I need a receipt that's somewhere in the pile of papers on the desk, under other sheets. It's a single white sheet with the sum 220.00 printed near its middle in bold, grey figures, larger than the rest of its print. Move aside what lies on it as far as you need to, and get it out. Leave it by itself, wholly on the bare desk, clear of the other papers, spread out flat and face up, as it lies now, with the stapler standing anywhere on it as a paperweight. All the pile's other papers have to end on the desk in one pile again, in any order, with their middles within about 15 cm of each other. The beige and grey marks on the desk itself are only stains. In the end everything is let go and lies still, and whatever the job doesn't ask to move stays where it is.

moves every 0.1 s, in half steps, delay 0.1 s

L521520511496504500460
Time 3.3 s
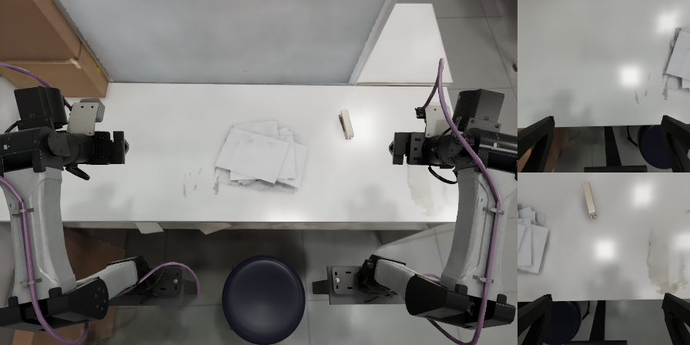C570 R590662325499589545600502497090 L413662327503589545600498497089

L541540519492508503460
L552552526489508502460
L553558533488506503476
L551554536490504504486
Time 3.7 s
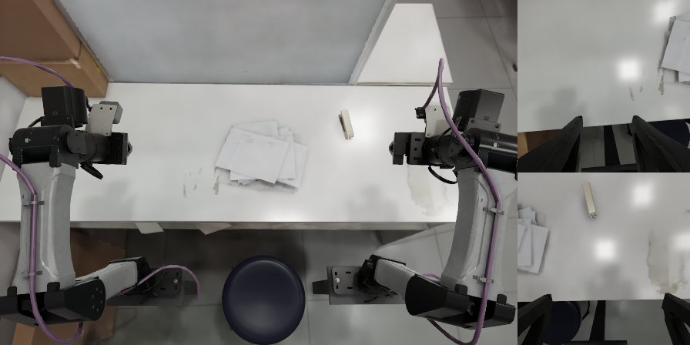C570 R590662325499589545600502497090 L421668329506592540600498491035

L550552535493504504500
L550554535493504504500
L551554536492504505500
L551552536490504504500
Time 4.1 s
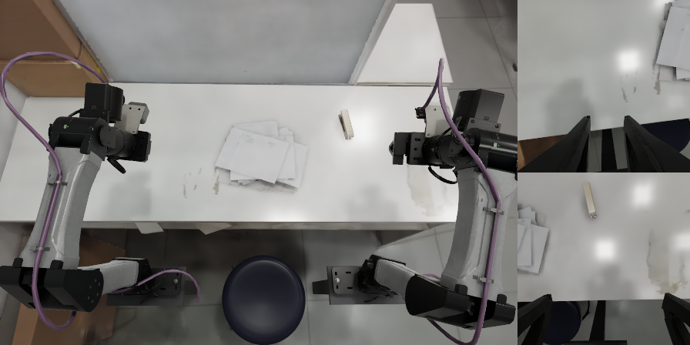C570 R590662325499589545600502497090 L430677333506594533599499485027

L553556535490504504500
L553556533490504504500
L552554531490504504500
L553556533490504504500
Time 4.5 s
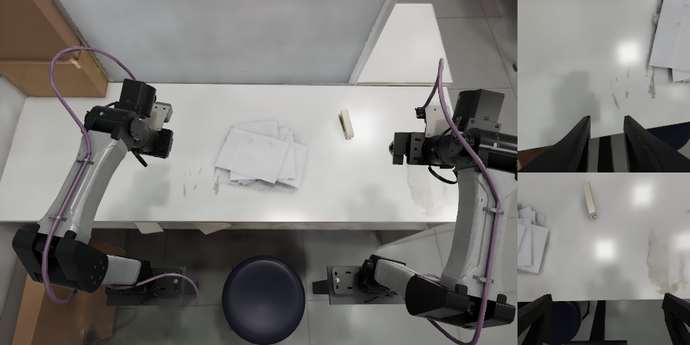C570 R590662325499589545600502497090 L439686338506596527598500479027

L555554534490504504500
L555548534492506503500
L557544538495506503500
L559542538495506503500
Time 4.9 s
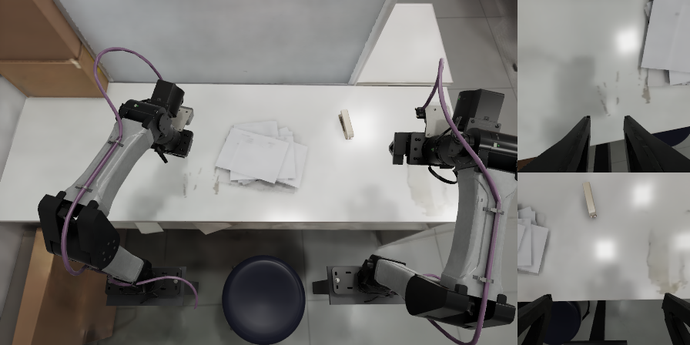C570 R590662325499589545600502497090 L448696342504598518597500475027

L558542537495506503500
L558546537492506503500
L555548534492506503500
L551546532492506503500
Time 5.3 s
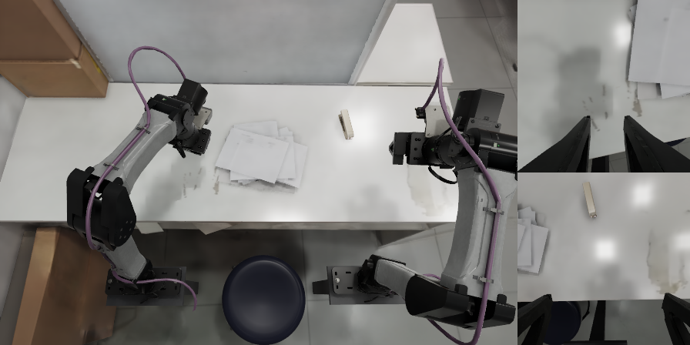C570 R590662325499589545600502497090 L457705347504599513595501469027

L537530522494504501500
L529526517494504501500
L526522515494504501500
L526524512494504501500
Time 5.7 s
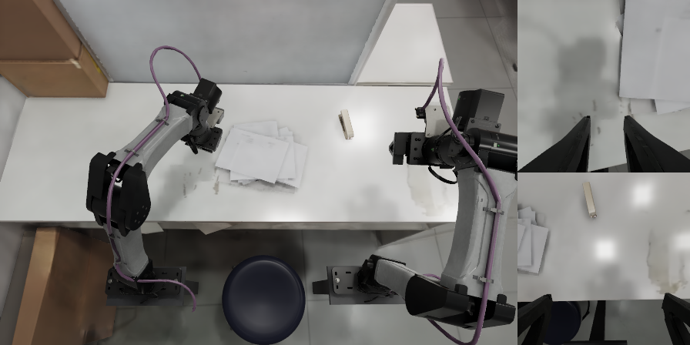C570 R590662325499589545600502497090 L463711351503599510594501466027

L523526507492504503500
L520522502494504501500
L517516504494502501500
L515516502494502501500
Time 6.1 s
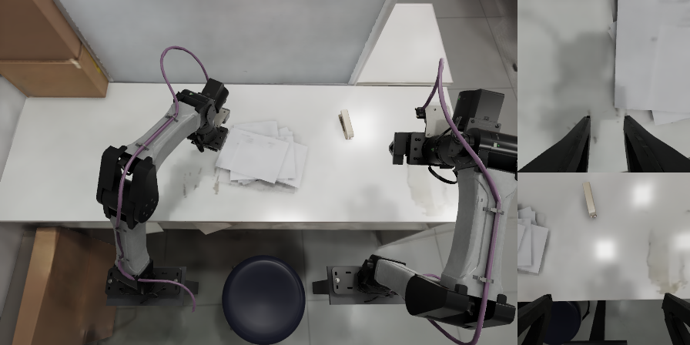C570 R590662325499589545600502497090 L466714353502600508594501465027

L515516502494502501500
L514518500493502500500
L513514499493502500500
L511510498494502501500
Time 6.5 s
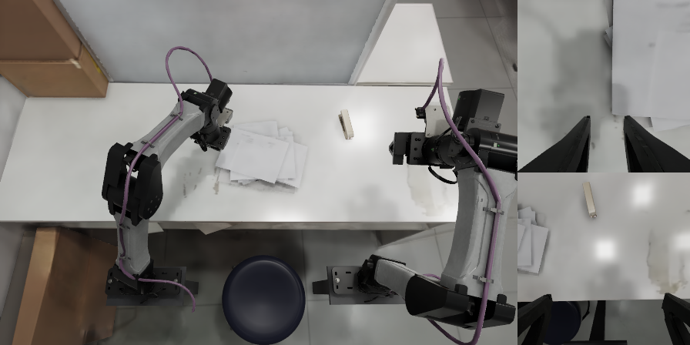C570 R590662325499589545600502497090 L468717354502600508593501464027

L508506495
L506504494
L505504492
L503504493
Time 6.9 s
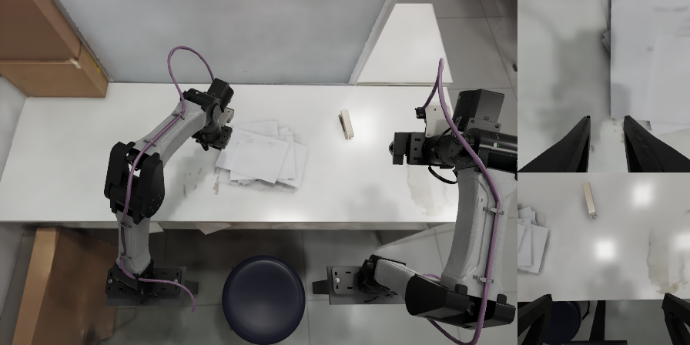C570 R590662325499589545600502497090 L469717355502600508593501463027

L503504493
L503504493
L502502492
L501502494
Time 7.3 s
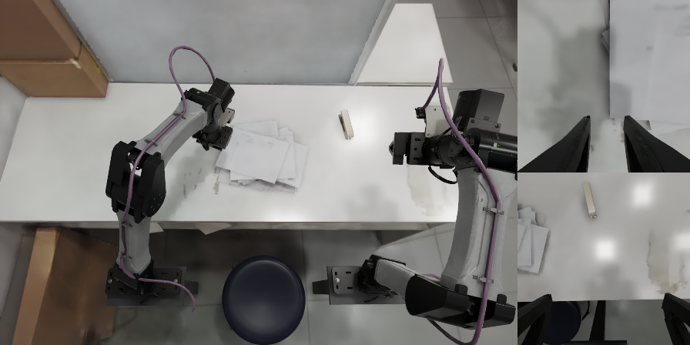C570 R590662325499589545600502497090 L469718355501600506593501463027

hold
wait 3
L499514487
L497530473
L496546460501498497500
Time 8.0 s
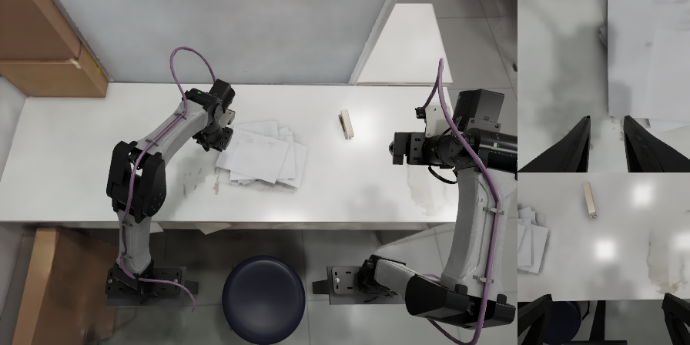C570 R590662325499589545600502497090 L469719353501600504593501463027

L498540459505498497500
L503524475512498493500
L509518487515496490500
L508504502515496490500
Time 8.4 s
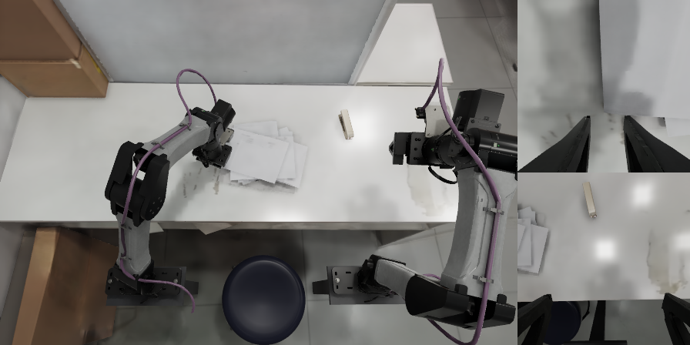C570 R590662325499589545600502497090 L467730344499600499593501463027

L508502509515496493500
L507498512513498494500
L505498508511498495500
L503500505508500497500
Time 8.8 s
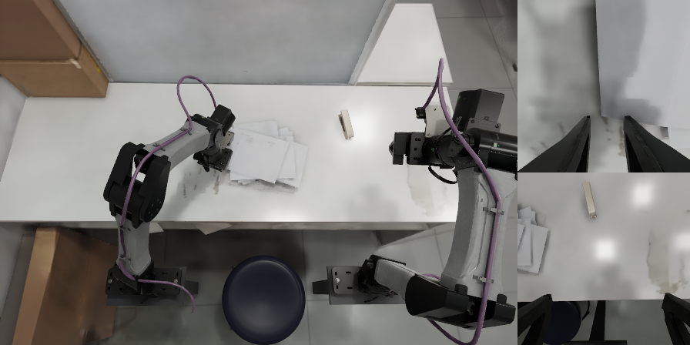C570 R590662325499589545600502497090 L468733344501600502593500463027

L500498504508498497500
L499496503506498499500
L500496500
L499494498
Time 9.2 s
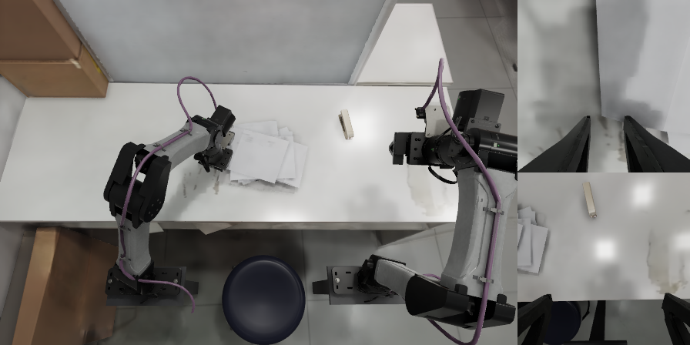C570 R590662325499589545600502497090 L468734344501600503593500464027

L497494499
L497494499
L498492501503500498473
L498490501503500498473
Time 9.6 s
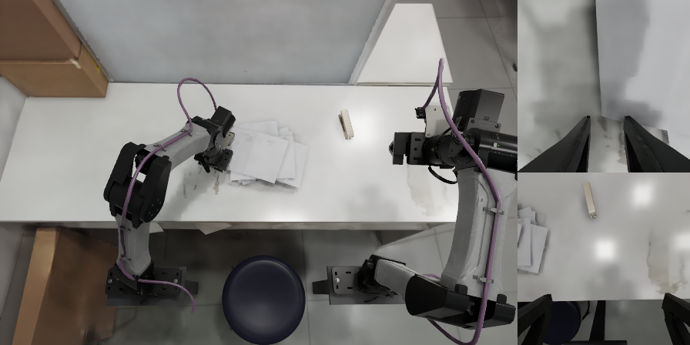C570 R590662325499589545600502497090 L468734344502600504593500464018

L501490502503500498491
L499492503502500499493
L499496503502500499493
L501500502500500500493
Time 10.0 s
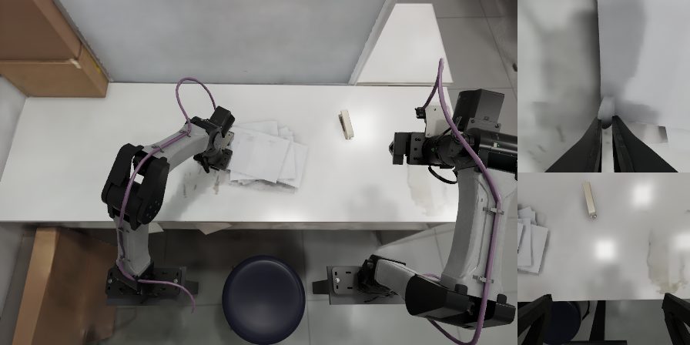C570 R590662325499589545600502497090 L468733344502600505593500464008

hold
hold
L494474501
L487446501
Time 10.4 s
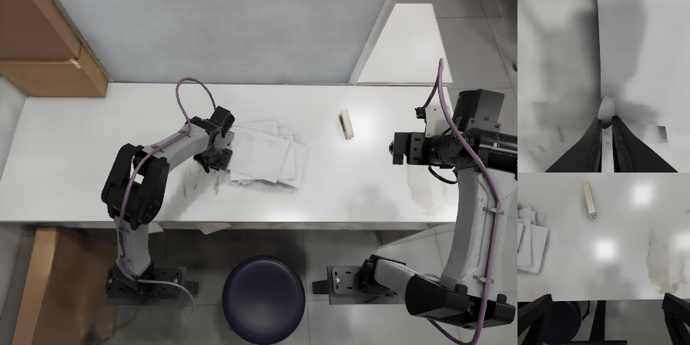C570 R590662325499589545600502497090 L468733344502600505593500464008

L490448504
L493460504
L494484501
L492498498
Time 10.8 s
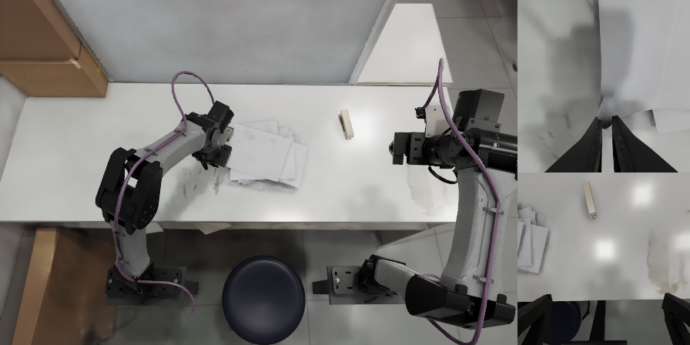C570 R590662325499589545600502497090 L468727345503600507593499464008

L493498500
L494498501
L495498503
L497500502
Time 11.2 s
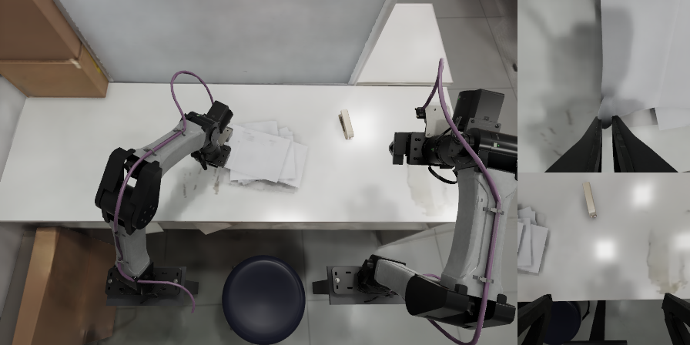C570 R590662325499589545600502497090 L467726344503600506593500464008

hold
L500504500
L500504500
hold
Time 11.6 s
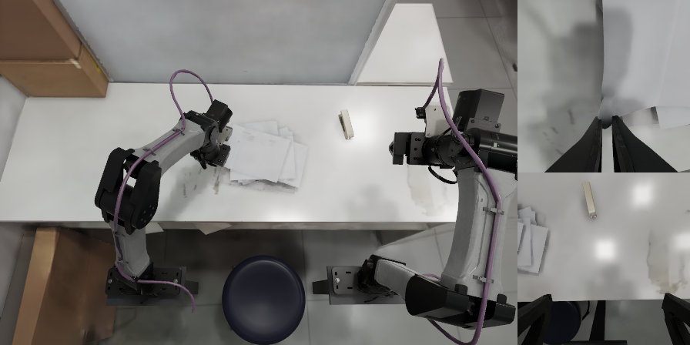C570 R590662325499589545600502497090 L467726344503600506593500464008

L500504500
L500504500
L500504500
L500504500
L500504500
L500504500
L470500498500494500493
L441494497500490500493
L418492493500484500493
L410486488502484499493
L416480487506486499493
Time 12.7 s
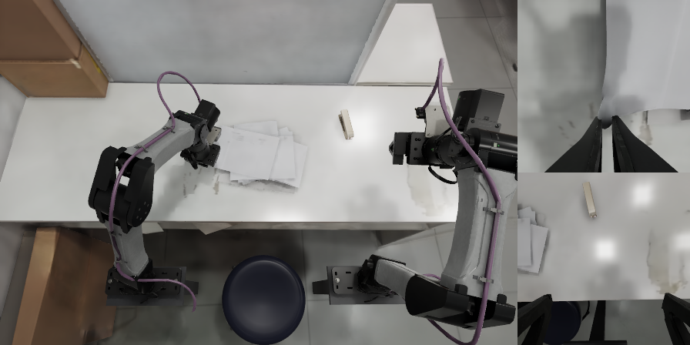C570 R590662325499589545600502497090 L457728344501600503596500470008

L420482486506488499493
L420488486506488499493
L419490487506486499493
L418492486506486499493
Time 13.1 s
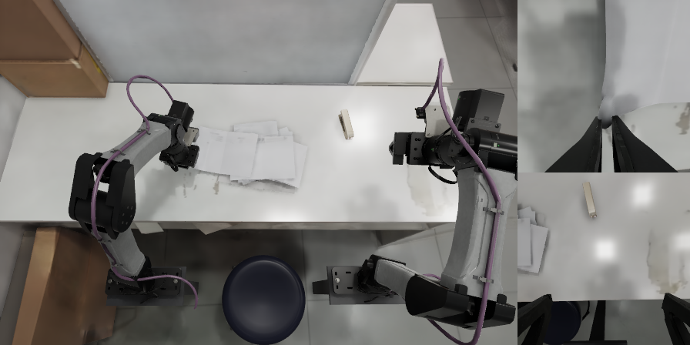C570 R590662325499589545600502497090 L443727342500600503598500480008

L419496487506488499493
L420500489506488499493
L421504491506488499493
L425516493506488499493
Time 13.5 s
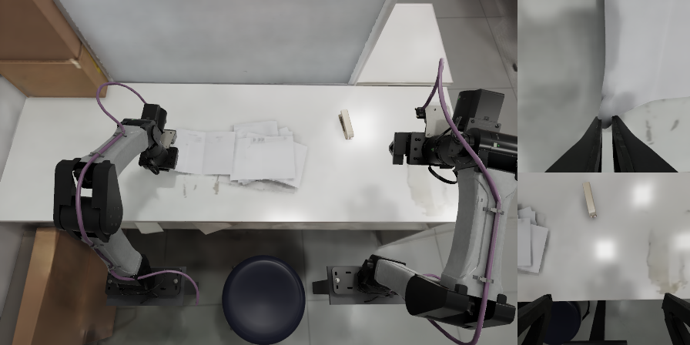C570 R590662325499589545600502497090 L428728340500600502600500490008

L430526497508488497493
L433534499508490497493
L461526501506494499493
L484518501
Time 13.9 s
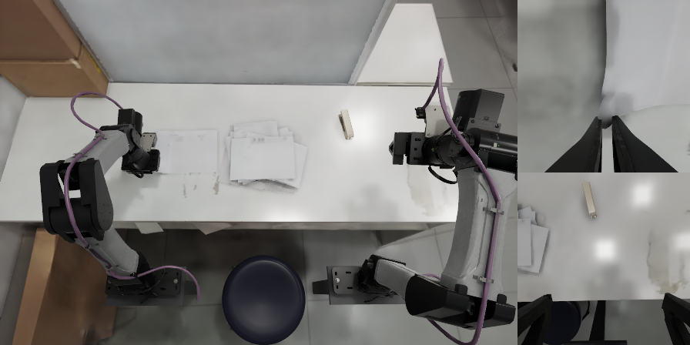C570 R590662325499589545600502497090 L415731339500600504600500499008

L503512498
L508510495
L509510492499504498519
L508510490499502498519
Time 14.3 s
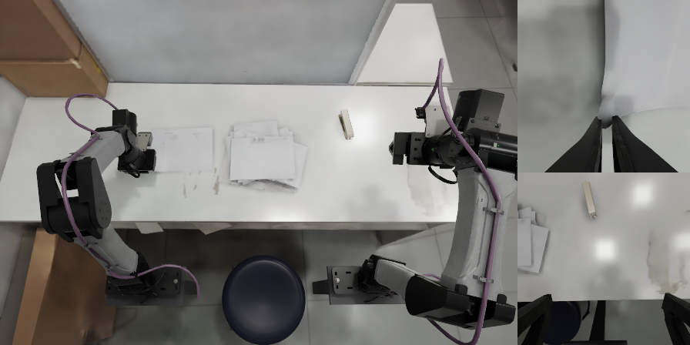C570 R590662325499589545600502497090 L413732340499600506600501500009

L515466493499502498515
L521422496
L547414504
L567420510
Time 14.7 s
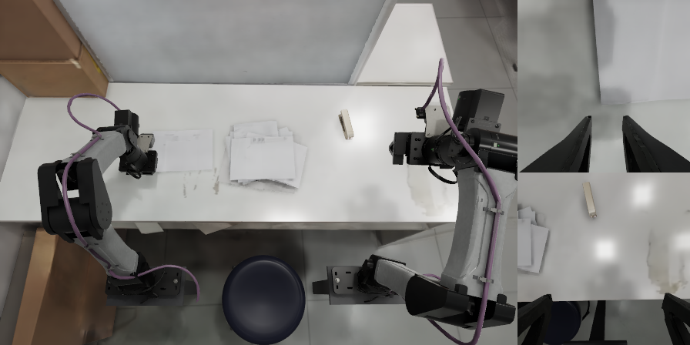C570 R590662325499589545600502497090 L415729339500600504600500498025

L578444503
L581466497497494499500
L579470498500490500500
L577472506503488501500
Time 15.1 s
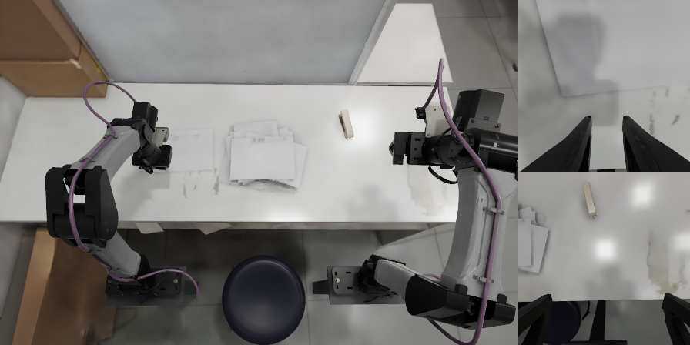C570 R590662325499589545600502497090 L428723340501600505600499494025

L578476508503488501500
L578478508503488501500
L576482509501488502500
L577486506499488503500
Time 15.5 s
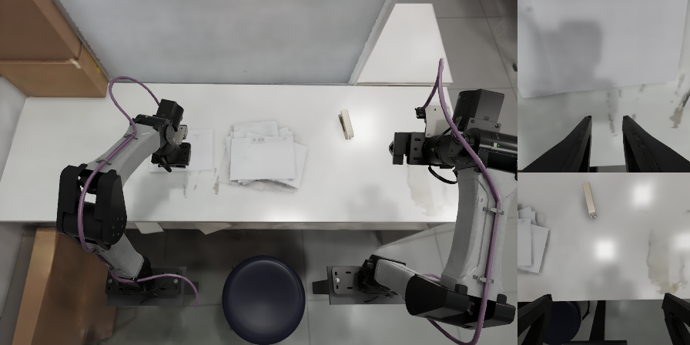C570 R590662325499589545600502497090 L443720340502600507600498493025

L577488506499488503500
L573486506499488503500
L573486506499488503500
L573486506500488504500
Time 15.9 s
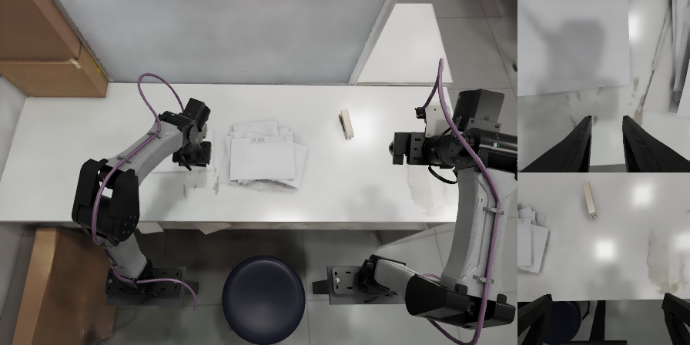C570 R590662325499589545600502497090 L457720341503600506600497494025

L567488505500488504500
L544490503499490506500
L533490503499488506500
L527490505499490506500
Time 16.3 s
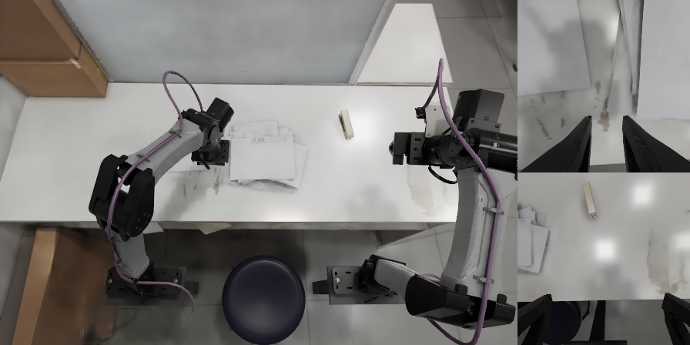C570 R590662325499589545600502497090 L469719341503600506600497494025

L527488505501490506500
L527490502501494506500
L522490501501494506500
L514492503500492504500
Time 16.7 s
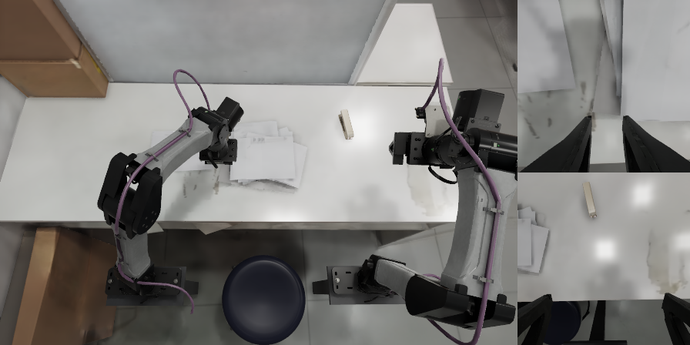C570 R590662325499589545600502497090 L474719342503600506600497496025

L510492505500492504500
L510492505500494504500
L514492503501494506500
L513492501501496506500
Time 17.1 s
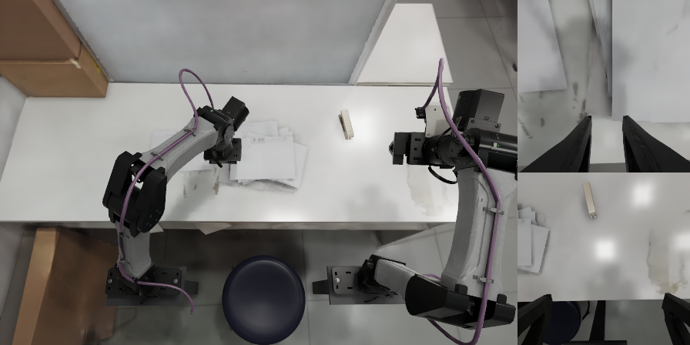C570 R590662325499589545600502497090 L477719342503600505600497497025

L507492503501496506500
L498492504500494504500
L493492504502494503500
L493492504502494503500
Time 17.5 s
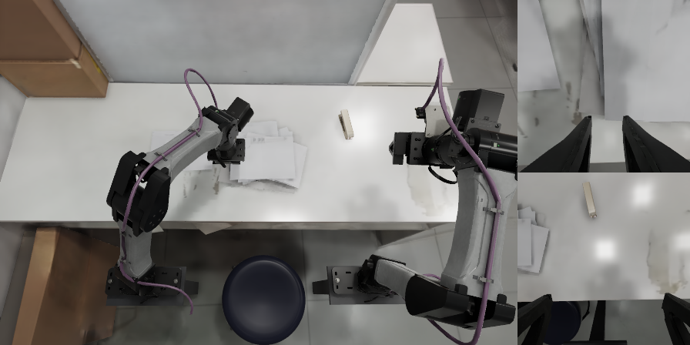C570 R590662325499589545600502497090 L479718342502600505600498496025

L493492504502494503500
L493492504502494503500
L494492506502496503500
L496492505
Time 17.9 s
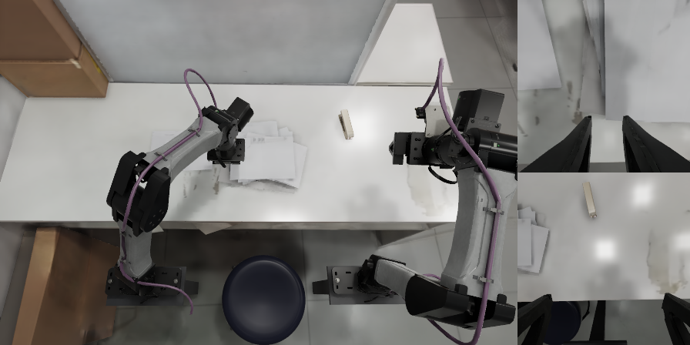C570 R590662325499589545600502497090 L479718342502600505600498498025

L498494504
hold
hold
hold
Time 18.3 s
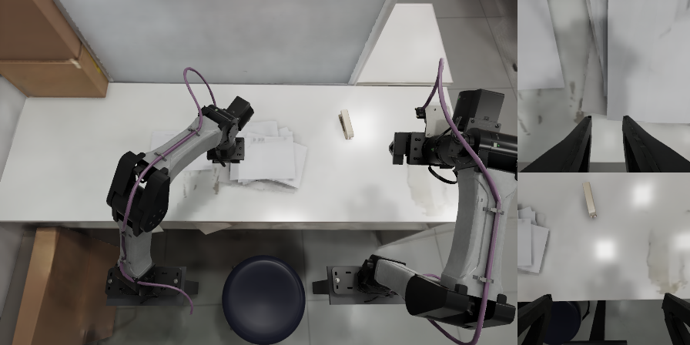C570 R590662325499589545600502497090 L478718342501600506600500499025

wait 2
L505514485
L507528470
L507542458501502502500
L512542455
L516534466507500496500
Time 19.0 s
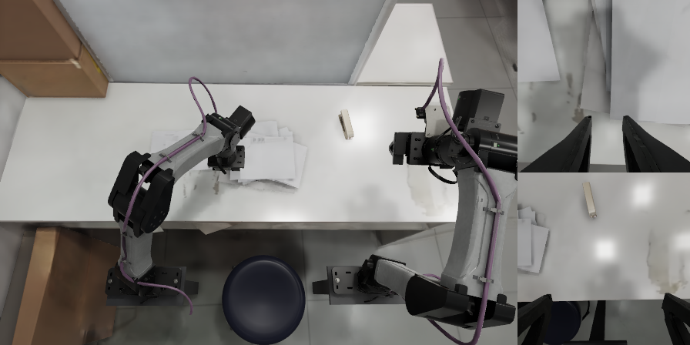C570 R590662325499589545600502497090 L478724337497600502600503498025

L517530475510500494500
L514516489510498494500
L512510500508500495500
L510506508508500495500
